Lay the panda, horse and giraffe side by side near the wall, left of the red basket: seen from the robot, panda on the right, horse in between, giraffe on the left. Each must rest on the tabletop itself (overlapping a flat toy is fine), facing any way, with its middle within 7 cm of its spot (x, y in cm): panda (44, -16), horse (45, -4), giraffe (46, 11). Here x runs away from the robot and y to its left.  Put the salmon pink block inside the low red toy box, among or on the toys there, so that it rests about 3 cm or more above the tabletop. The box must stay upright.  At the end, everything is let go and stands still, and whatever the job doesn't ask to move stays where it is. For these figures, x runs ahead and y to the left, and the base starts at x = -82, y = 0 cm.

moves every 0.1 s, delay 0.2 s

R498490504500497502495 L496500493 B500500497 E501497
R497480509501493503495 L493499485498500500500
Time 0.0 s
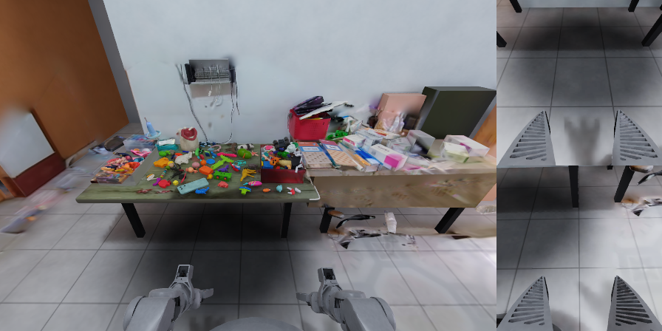C533 R562719344500588548600501498119e552611228 L446716347501586551600499500119e435611227 E500533

R496463518501487505492 L491499481
R493451523500483507492 L492500481497500500500
R496442529499480506492 L495501487
R497440530498479505492 L499500495
R499437531497478503492
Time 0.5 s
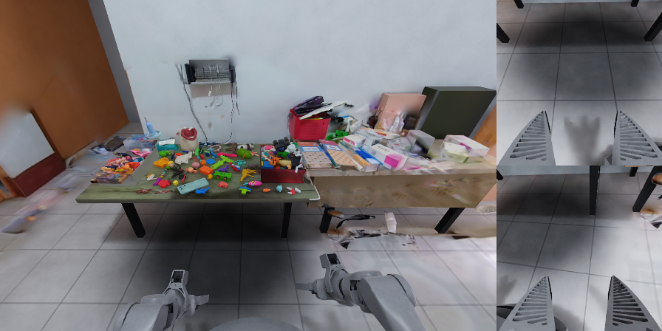C533 R558704350482587546598511518105e565612234 L443716340500587549600500500119e433610224 E500533

R500436531496478502492
R502434527495478499492
R504432524495478497492
R502430515495477495492
R503429509495477494492
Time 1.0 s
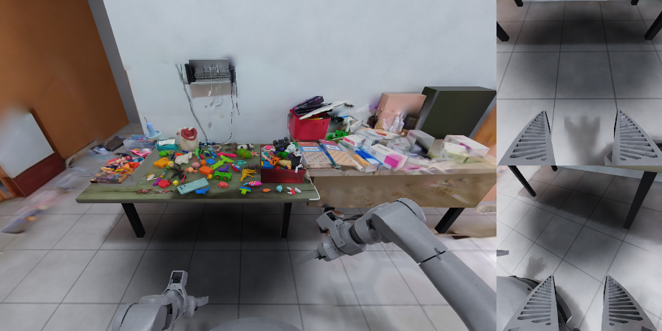C533 R551676359461589525582521554089e592601261 L443716340500588548600500500119e433610223 E500533

R506437501495477491492
R503445496496476490500
R499454491499475489500
R496459487500475488500
R494469480501475487500e503450527
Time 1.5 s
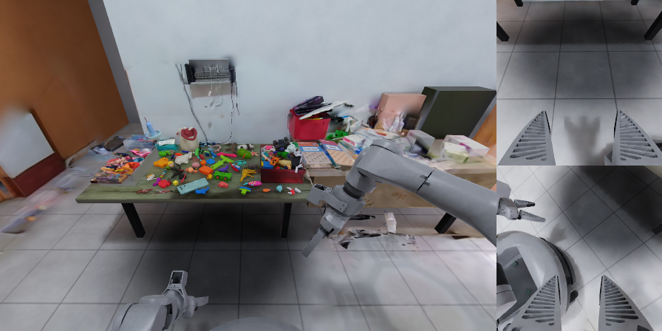C533 R549652351469595494554523581076e606574287 L443716340500588548600500500119e433610223 E500533

R493473479502475487500e499451525
R494475482505474486500
R493480479506474486500
R492486475507474486500
R493489474508474485500e472426532
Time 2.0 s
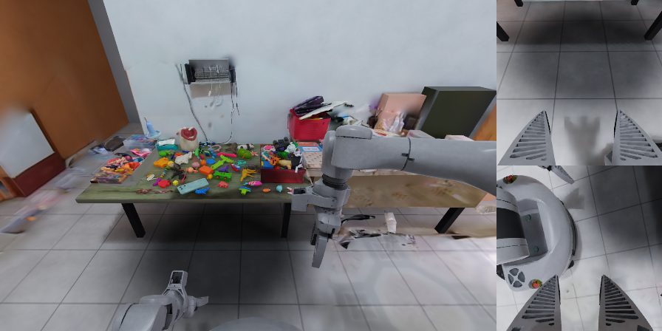C533 R548642337498599486518515597076e606552299 L443716340500588548600500500119e433610223 E500533

R494486483511475486500e459416533
R497485484514473484500e445417531
R499486486513475486500e446432523
R501488490512478488500e450448516
R500491499508487493500e470471507
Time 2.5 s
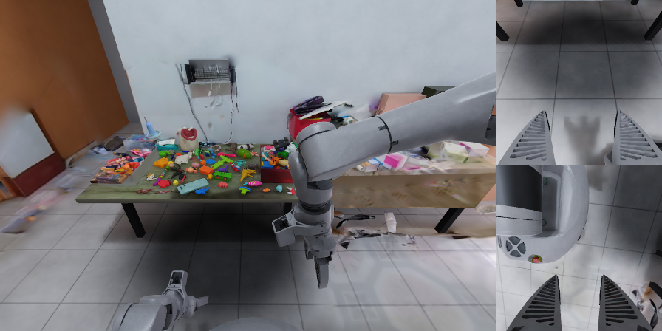C533 R545641323521598497484506599076e595530310 L443716340500588548600500500119e433610223 E500533

R498495503503495498500
hold
hold
hold
hold
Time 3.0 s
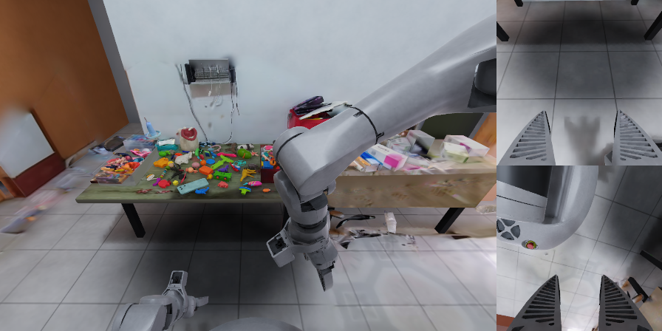C533 R545638322528596509470500595075e583518314 L443716340500588548600500500119e433610223 E500533

B505498504
B510496508
B514495511
B518493511
B521492513
B521492514
B522492514
B522492514
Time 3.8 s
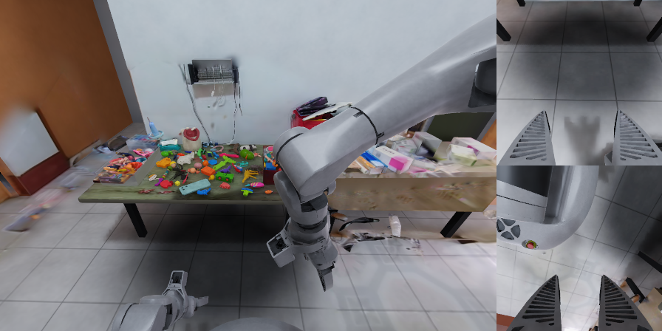C533 R547637325528595509471500596075e585517316 L445715344501588548600500499119e434609227 E500533

B522491514
B522491514
B521491514
B521491514
B521491514
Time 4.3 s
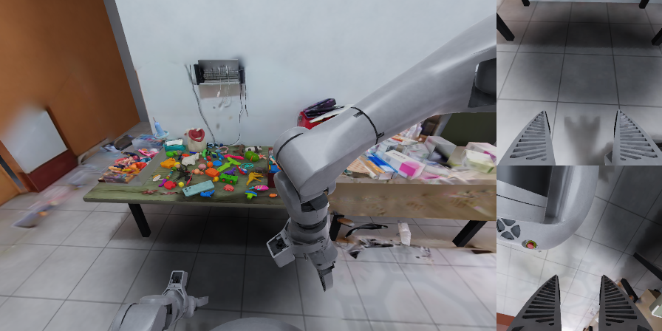C533 R545634328528595509469500595075e583514320 L443711346500588548600500500119e434606230 E500533

B521491514
B522491513
B522492513
B522492514
B522492514
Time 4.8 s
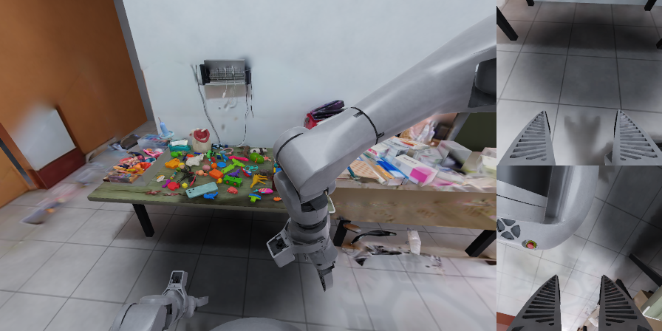C533 R546633328528595509469500595075e584513320 L443711346500588548600500500119e434605229 E500533

B521491514
B521491514
B521491514
B521491514
B521491514
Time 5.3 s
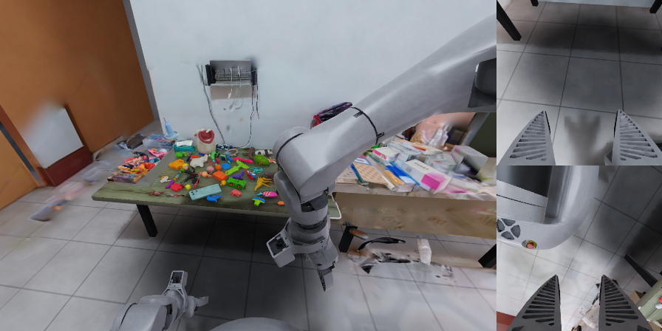C533 R547634326528595509469500595075e585514318 L445712344500588548600500500119e435606227 E500533

B522491514
B522491514
B522491514
B522491513
B521491513
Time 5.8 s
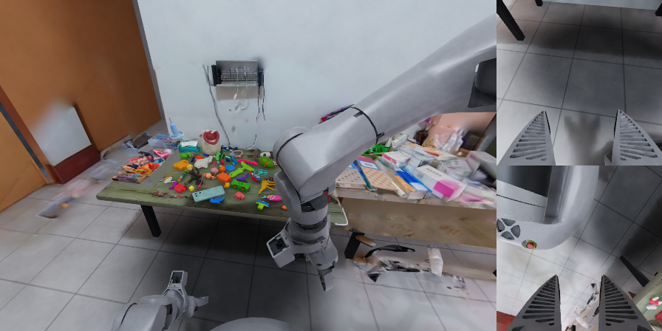C533 R547635324528595510469500595075e585515316 L444713342500588548600500501119e436607225 E500533

B521491514
B521491514
B521491514
B521491514
B521491514
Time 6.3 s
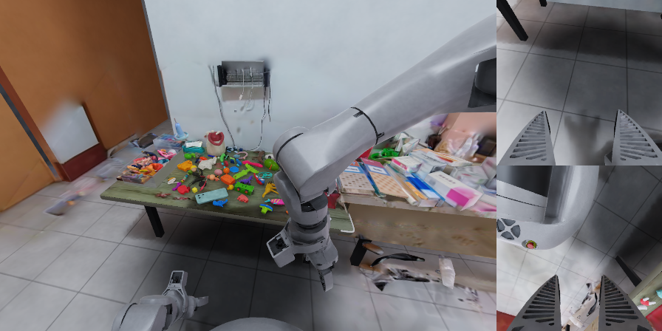C533 R545636324528595509470500595075e584515316 L443713343500588548600500500119e433608226 E500533

B521491514
B521491514
B521491514
B521491514
B521491514
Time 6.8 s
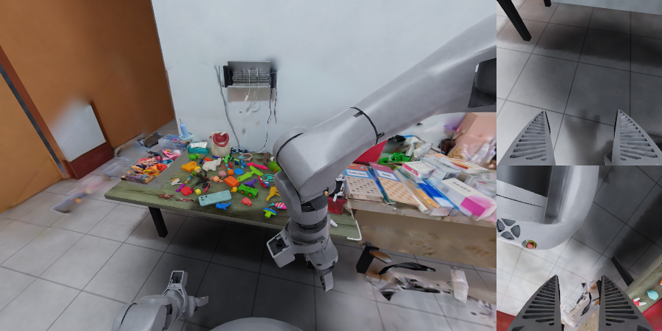C533 R547634325528595509470500595075e585514316 L445712343500588548600500500119e435607227 E500533

B521491514
B522491513
B522491513
B522491514
B521491514
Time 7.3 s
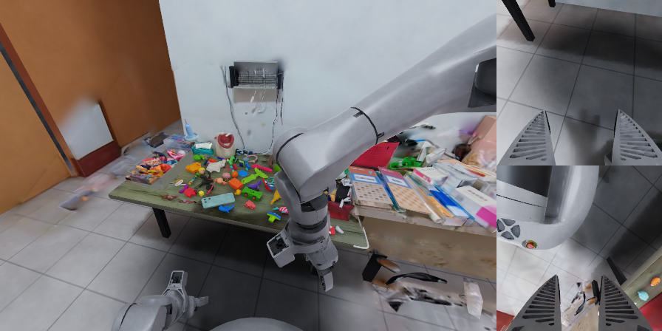C533 R542637324528595509470500595075e580516316 L440714342500588548600500500119e430609226 E500533

B521491514
B521491514
B521491514
B521491514
B521491514
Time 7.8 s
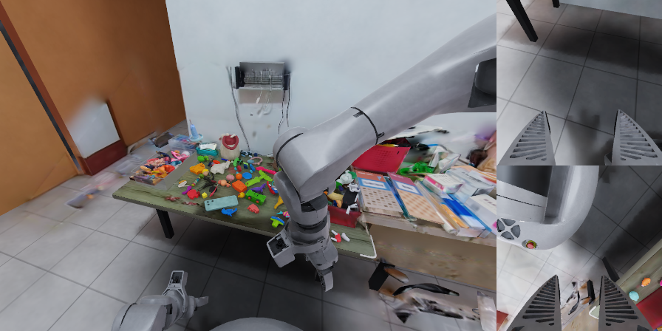C533 R547634326528595509469500595075e585514318 L444712344500588548600500500119e435606227 E500533

B521491514
B521491514
B521491514
B521491514
B521491513
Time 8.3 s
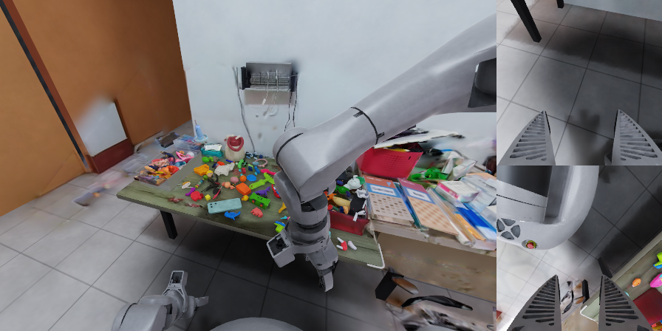C533 R545637323528595509470500595075e583517315 L443715341500588548600500500119e433609225 E500533

B521491513
B521491513
B521491514
B521491514
B521491514
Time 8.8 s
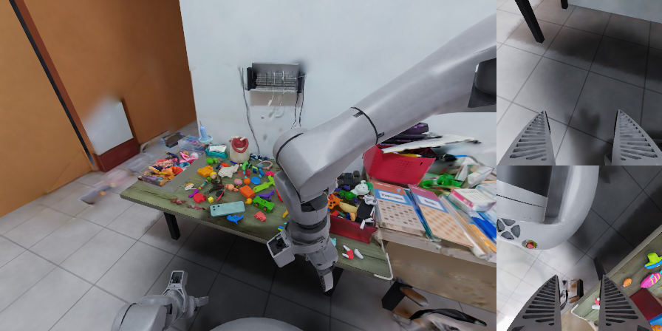C533 R548633326528595510469500595075e586513318 L445711343500588548600500501119e437606226 E500533

B521491514
B521491514
B521491514
B521491514
B521491514
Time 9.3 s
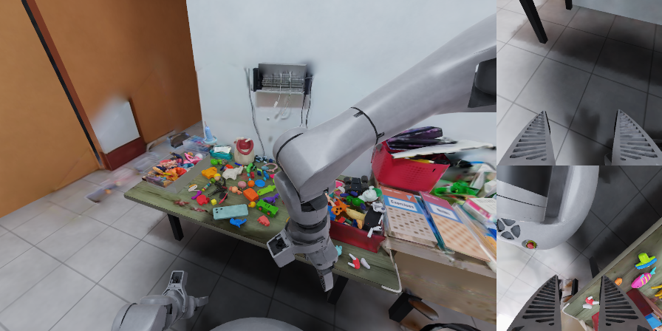C532 R548633326528595510468500595075e587513318 L446710343500588548600500501119e438605226 E500533

B521492514
B521492514
B521492514
B522492514
B522493514
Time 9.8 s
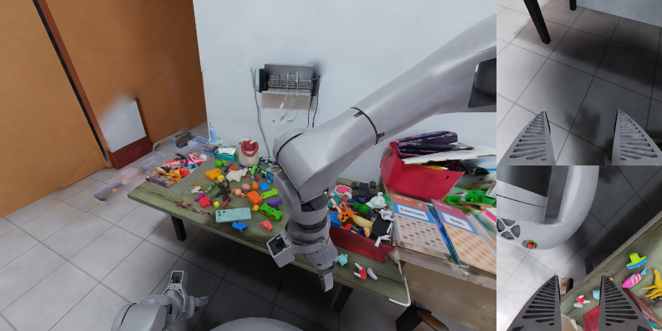C533 R547636325528595509469500595075e585516317 L444714342500588548600500500119e435609226 E500533

B522493513
B522493514
B522493514
B522493514
B522493514
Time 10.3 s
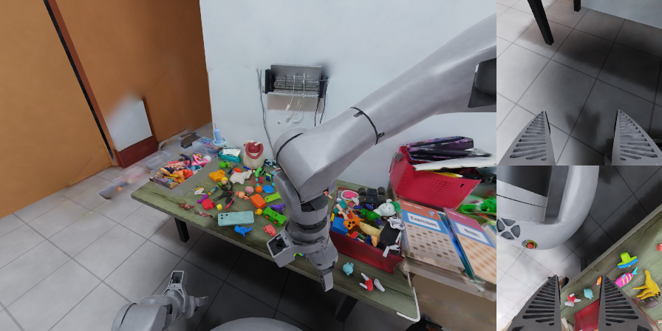C533 R549637326528595510469500595075e587516319 L447714343500588548600500501119e438609227 E500533

B522493514
B522493514
B522493514
B522493513
B522493513
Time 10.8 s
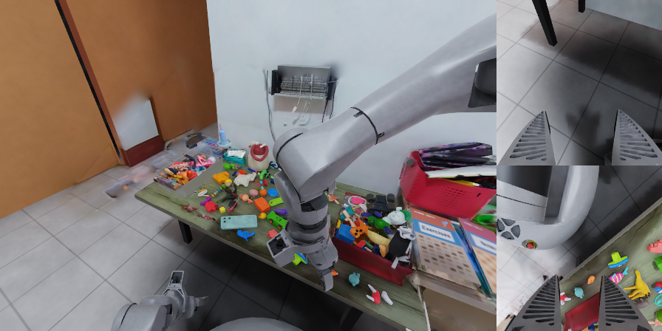C533 R547636326528595510469500595075e586516318 L445714343500588548600500501119e436608226 E500533

B522493514
B522493514
B522493514
B522493514
B522493514
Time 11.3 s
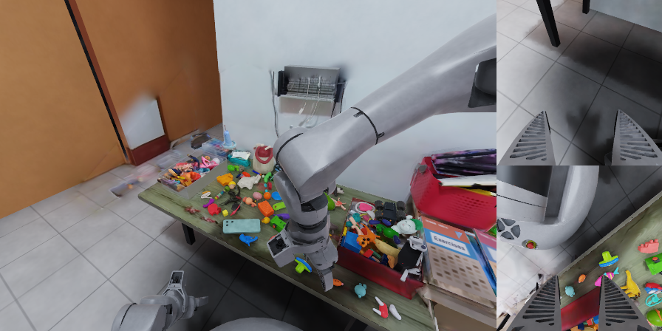C533 R545635325528595509469500595075e583515317 L443713343500588548600500500119e434608226 E500533

B522493514
B522493514
B522493514
B522493514
B522493514
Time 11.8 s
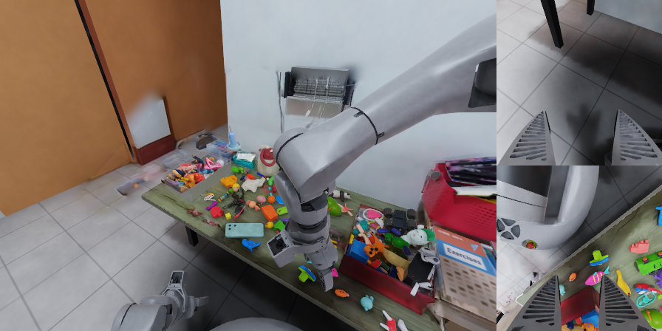C533 R547637325528595510468500595075e586517317 L445715342500588548600500501119e437609225 E500533

B522493513
B522492513
B522492514
B522492514
B522493514
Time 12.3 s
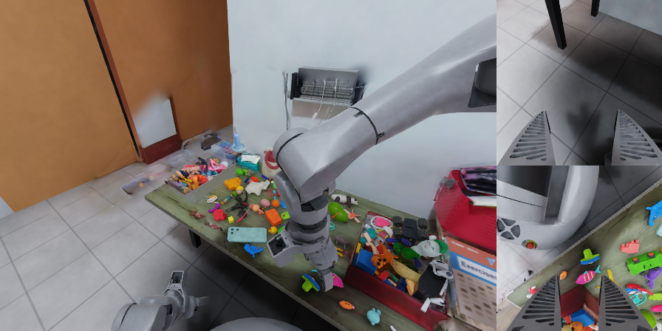C533 R548635326528595509469500595075e586515318 L445712344500588548600500500119e436607228 E500533

B522493514
B522493514
B522493514
B522493514
B522492514
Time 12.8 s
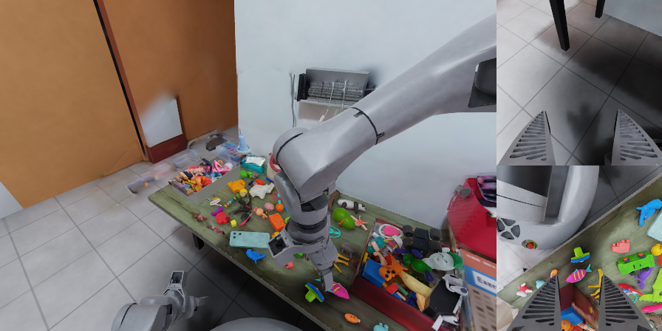C533 R546635325528595509469500595075e584515317 L443713342500588548600500500119e434607226 E500533

B522492514
B522492514
B522492513
B522493513
B522493514
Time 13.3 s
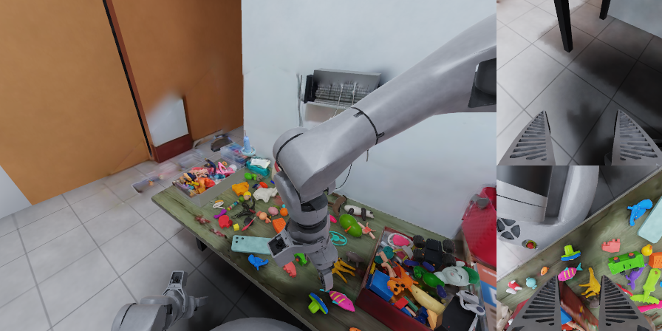C533 R547635325528595509469500595075e585515317 L445713343500588548600500500119e435607226 E500533

B522493514
B522493514
B517494510
B512496506
B508497503
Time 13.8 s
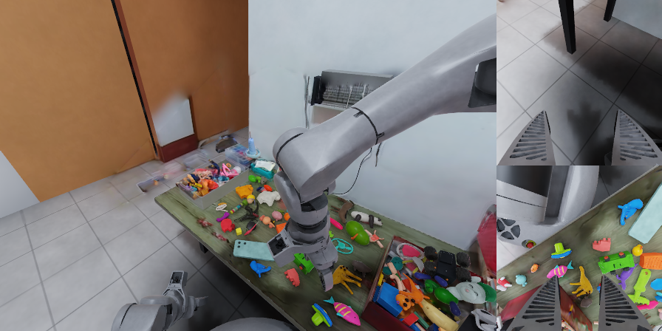C533 R544639323528595509469500595075e582518315 L442716341500588548600500500119e432611224 E500533

B505498501
hold
hold
hold
hold
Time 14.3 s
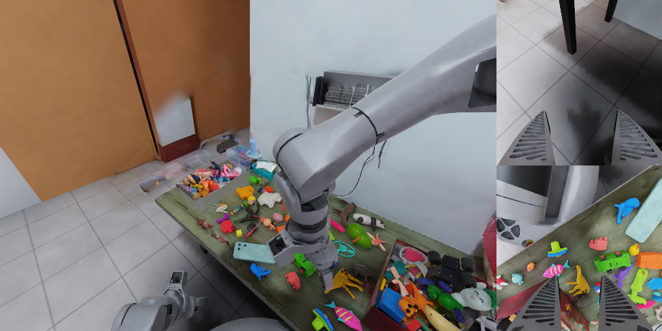C534 R548637325528595510468500595075e585517318 L445715342500588548600500501119e437609225 E500533

R493506507
R485511514
R475522521
R469530525e460504508
R477532516e466504506
R484526511500498501500
R494516504
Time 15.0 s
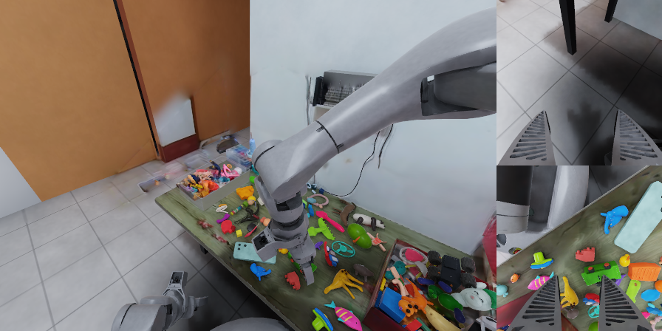C534 R539646334528595509469500595075e576519320 L445715342500588548600500501119e437609225 E500533

R498507499
R500502499
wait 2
R501510499
R502519499
R502529499
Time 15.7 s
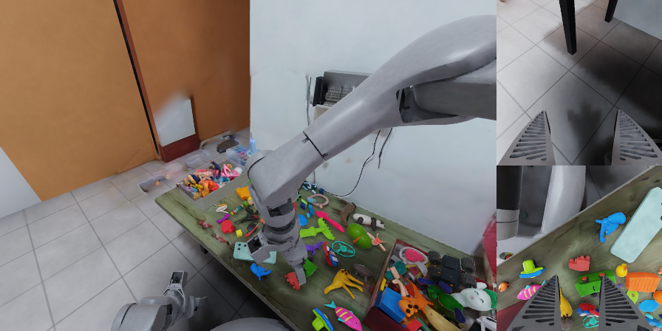C534 R536652336527596510467500595075e571522321 L445715342500588548600500501119e437609225 E500533

R502535500e488518501
R501529499e487511501
R498519500
R499512499
R500509499
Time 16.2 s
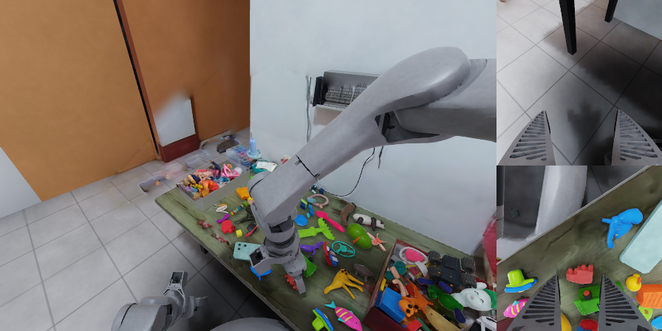C534 R538665336528596510467500595075e569528321 L445715342500588548600500501119e437609225 E500533

R499505500501500499495e492498500
R499502501501500499495e491495500
R498499502500500500492
R500499503500500501492
R500499501500500500492
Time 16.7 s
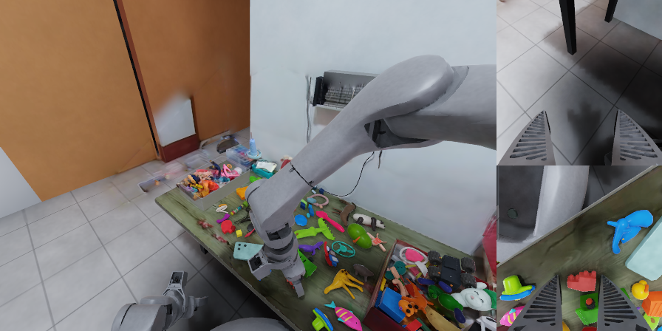C534 R538668335528595510467500595069e566530321 L445715342500588548600500501119e437609225 E500533

R500499501501500500492
R500499501501500500492
R500499500500500500492
R500499499500500500492
R499499500500500500492
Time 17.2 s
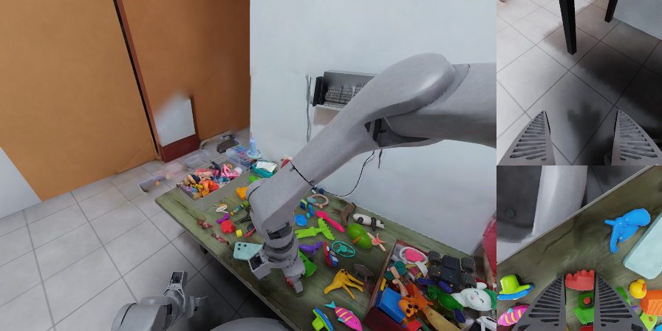C534 R538668336528595510467500594052e566529321 L445715342500588548600500501119e437609225 E500533

R499499501500500500492
R500500501500500500495
R500500501500500500495
R500492501500500500506
R500484500
